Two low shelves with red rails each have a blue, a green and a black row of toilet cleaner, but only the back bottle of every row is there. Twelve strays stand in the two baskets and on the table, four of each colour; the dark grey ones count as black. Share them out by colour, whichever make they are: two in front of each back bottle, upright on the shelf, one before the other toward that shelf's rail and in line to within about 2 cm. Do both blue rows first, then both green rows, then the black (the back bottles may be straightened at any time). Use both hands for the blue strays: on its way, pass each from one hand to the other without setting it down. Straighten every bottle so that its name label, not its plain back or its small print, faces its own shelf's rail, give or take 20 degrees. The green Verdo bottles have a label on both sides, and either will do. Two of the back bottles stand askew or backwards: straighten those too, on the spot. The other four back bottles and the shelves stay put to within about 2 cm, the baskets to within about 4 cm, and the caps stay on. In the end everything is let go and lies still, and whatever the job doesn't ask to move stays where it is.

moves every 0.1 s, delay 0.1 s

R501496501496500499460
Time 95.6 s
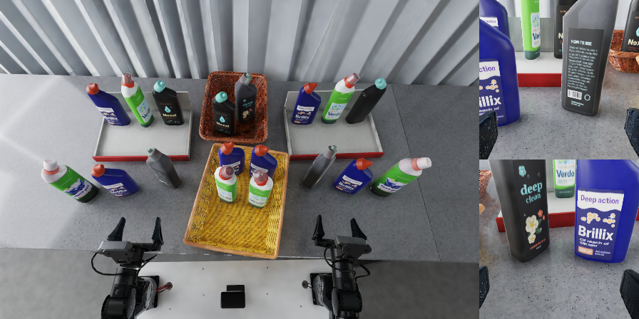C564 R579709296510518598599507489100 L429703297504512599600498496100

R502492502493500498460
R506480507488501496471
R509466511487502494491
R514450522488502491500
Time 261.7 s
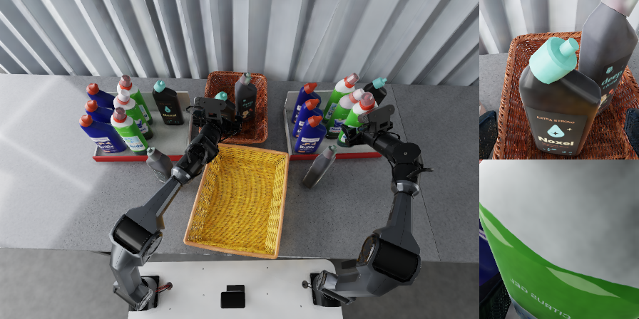C564 R594679365474552581593490536062 L490683378515550586599500483099

hold
hold
R500510503499498501490
R501520505499497502490
R500530509499496504490
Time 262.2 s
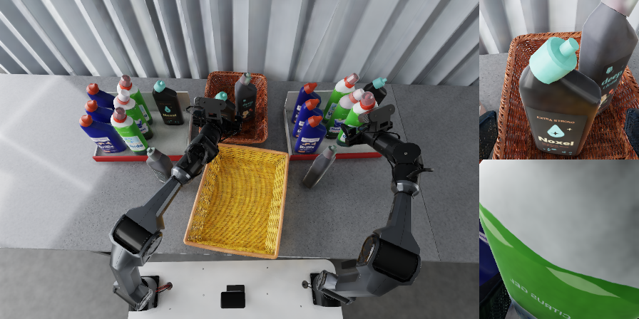C564 R594679365473551582593491536062 L490683378515550586599500483099

R499538512498495506490
R497539512498494505490
R495535511499494504490
R494528507499495503490
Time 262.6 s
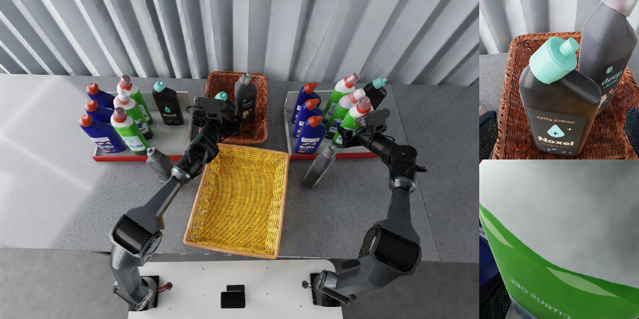C564 R594690369468550580592495540062 L490683378515550586599500483099

R493522505499495503490
R492519501499495503490
R490518498499495503490
R489516496498494503490
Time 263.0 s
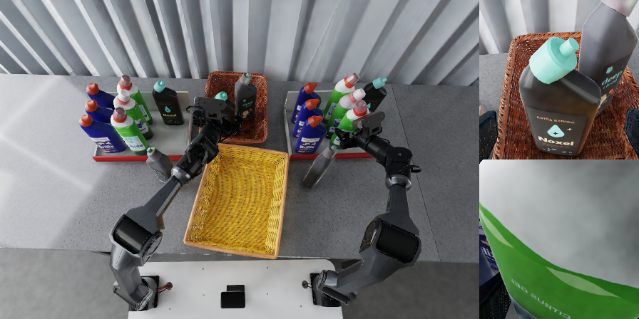C564 R595696371468549581592495540062 L490683378515550586599500483099

R488513496498494503490
R488511496498494503490
R488509495498494503490
R488514494497493502490
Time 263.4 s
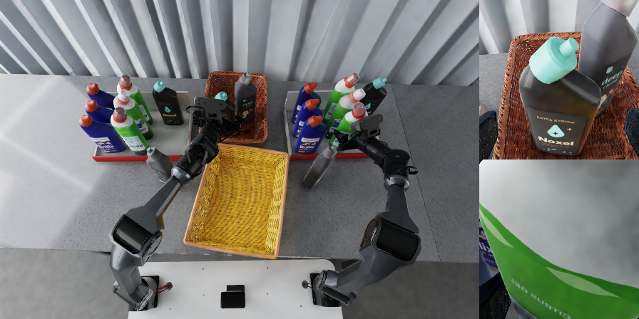C564 R595699371468549581592495539062 L490683378515550586599500483099

R488519493495493501490
R488523492494493501526 L501503509
R488525491493493501526 L502506518501499500500
R491517489495493501522 L505509526
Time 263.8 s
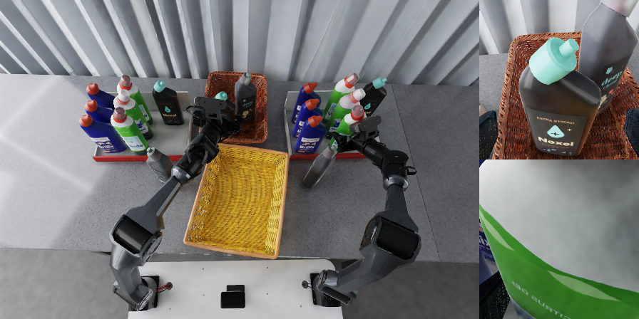C564 R595701371468550580592495539083 L491683380515549586599500483099

R492513486495494501500 L505514530
R495506482496495501500 L505514527
R497501479496495502500 L505513523
R499500476496496502500 L505508516
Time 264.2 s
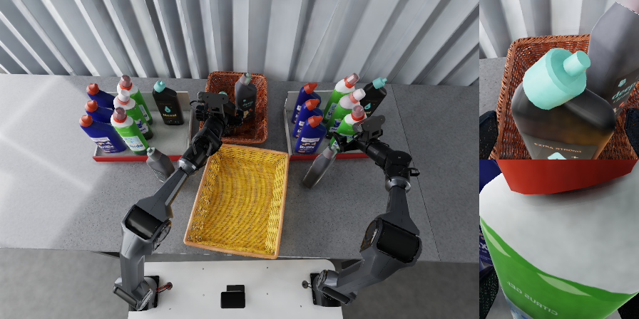C564 R598696370472548583593491537086 L492689388513550586599501484099

R499501475496496503500 L504505511
R493509480494494503500 L503500506501500499460
R490516485493494503500 L503497503501500499460
R488522489492493504500 L502495502501500498460
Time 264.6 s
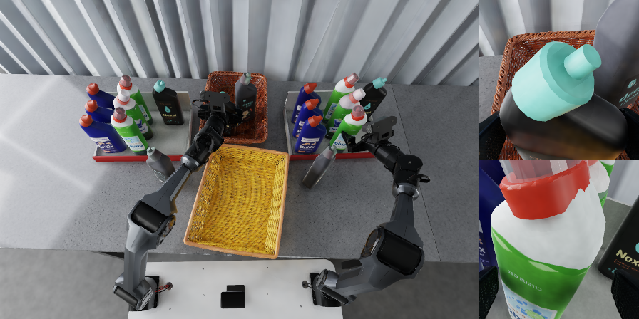C564 R601690366474546585593490534086 L492692391513550586599502484084

R487524491492493504500 L502494502501501499460
R487525491492492503500 L502494502501501499460
R486525491492492503500 L502494502501500499460
R487523492493493503500 L503463501507502497490
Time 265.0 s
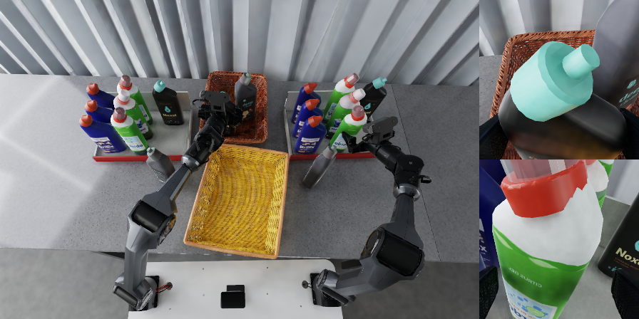C564 R600691365472547584593491536086 L492692391513551585599502485081

R490519495495495503500 L505431500512504496490
R495512498497497502500 L503430499510503497490
R498506499 L500429497508502497490
L498432495506501497490
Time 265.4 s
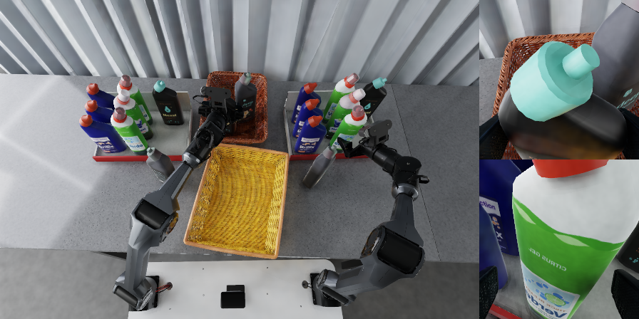C564 R598695363467550580591495540086 L493686392512552585599502484081

L497439495504500497490
L498450496505501497490
L499458496507502497490
L500461497509502497490
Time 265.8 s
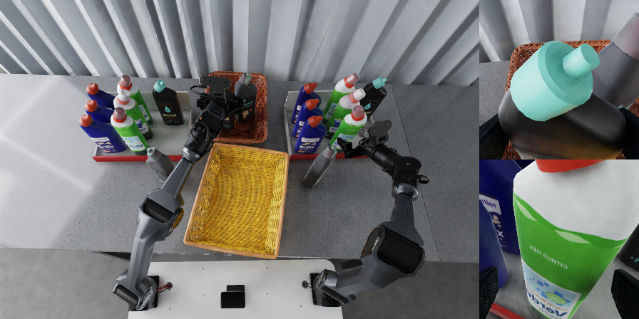C564 R598695363467550580591495540086 L492680391511556582599502486081

L501460498510502496490
L502458498511502496490
L502456498511502496490
L501460498511502496490
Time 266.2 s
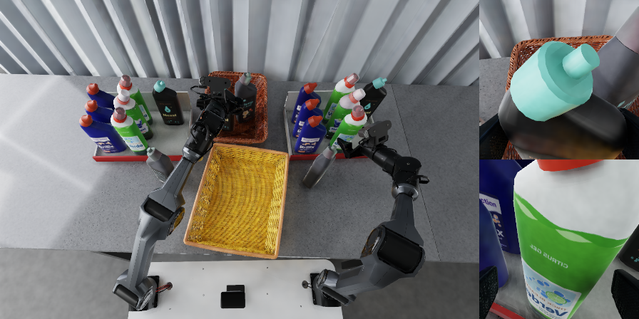C564 R598696363467550580591495541086 L492679391511556582599502485081

L501468498509502497490
L501481499505501498490
L501495501
L500504502
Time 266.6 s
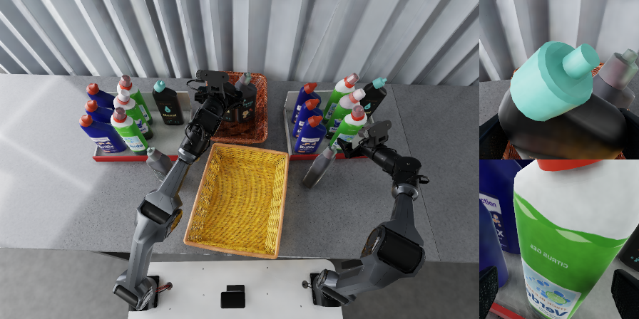C564 R598696363467550580591495541086 L493668391515548587599499484081

L500509502
L500510502
L500507501
L499503500
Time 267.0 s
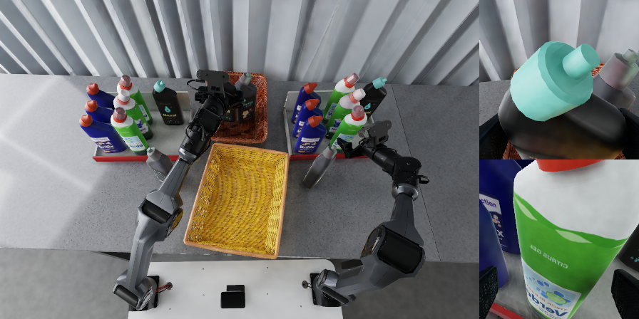C564 R598696363467550580591495541086 L493670391514549586599500484081

hold
L500497499
L500497499
R503496490499500501500 L491495496500497500490
R506492481 L481493494499494500490
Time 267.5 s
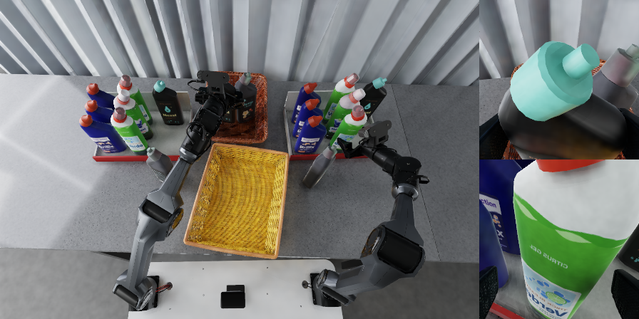C564 R598696363467550580591495541086 L493671391513550586599501484081

R504485467497502503500 L464491489498489501490
R501478457495503504500 L450489485497485502490
R493472447493506507470 L435494481496480504490
R487470441491508510470 L424500480495477506490
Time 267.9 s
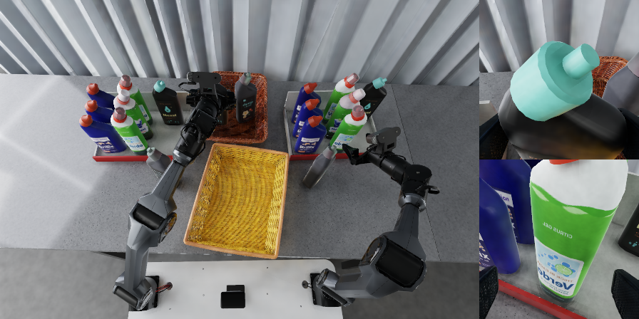C564 R599689351467552579593501538074 L480668387501552586600503497081

R479470441490512515483 L422513481494476507490
R474470444490514518500 L423523484493476507490
R468471454492515520500 L433535492494481505490
R464472464493515522500 L441543499495485502490
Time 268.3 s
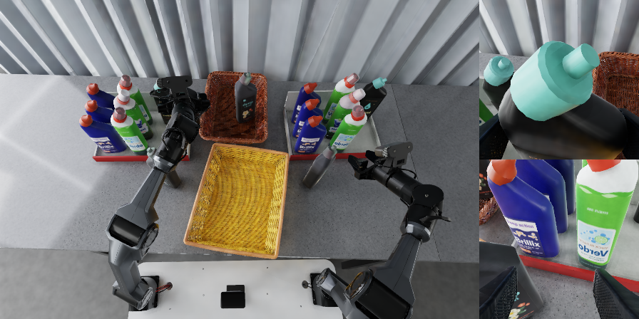C564 R589677331468553579595520526058 L457669381479554582598508520081

R463476476495512522500 L455542507498491500490
R465480485496511521500 L466538512501495499490
R475491498498507514500 L475529513502499499490
R485499508499505508500 L482523512502500499490
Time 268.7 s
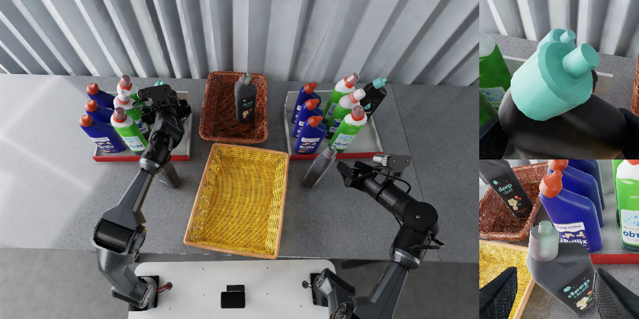C564 R575668322464549580590541515058 L444679383476553581596504526081

R498504513500504503500 L488517509502501499490
R507504513501505501500 L490514506501500499490
R511503512501505500500 L493512503
R511502511501505500500 L494511501
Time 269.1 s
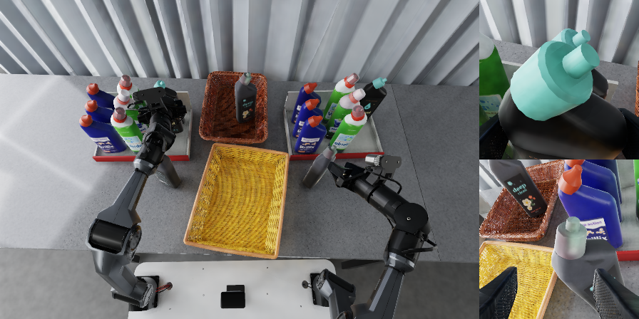C564 R572668323462548579589544516058 L442680386480550584597500523081

R511501511501505500500 L494511500497498502490
R511501511501505500500 L494512500497498502490
R509502510500504500500 L494512500497497502490
R507503507 L494513500497497502490
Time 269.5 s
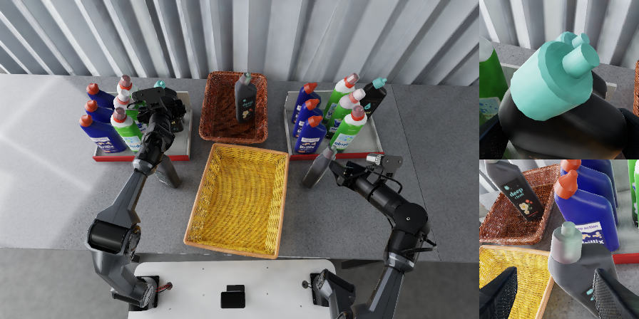C564 R573668324464547581589543514058 L442680386481550585597499523081

R505503505 L495512500497497502490
R502501502 L496511500497498501490
L497509500497498501490
L498508500
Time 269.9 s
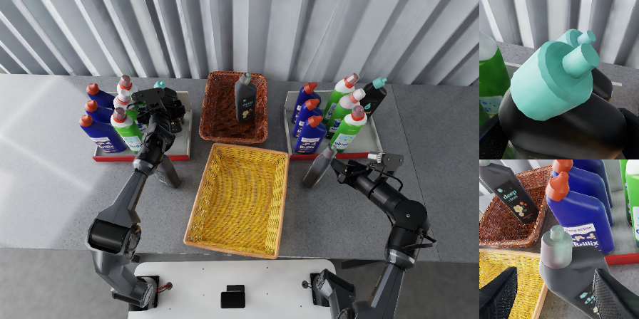C564 R575669325466548581589544512058 L441681386479550584597500524081

L499505500
hold
hold
hold
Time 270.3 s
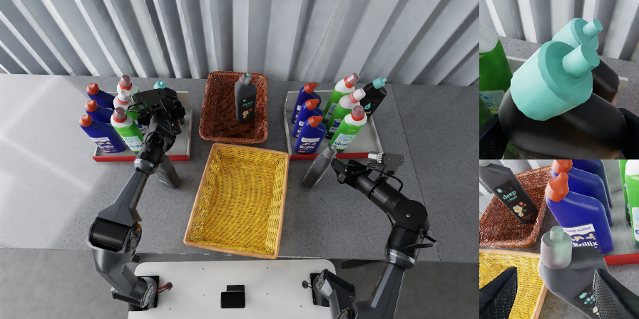C564 R575669326466548581589543512058 L440683386478552583597501525081

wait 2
L501506501
L501514503
L501518503499500500490
L502520503
L502517502
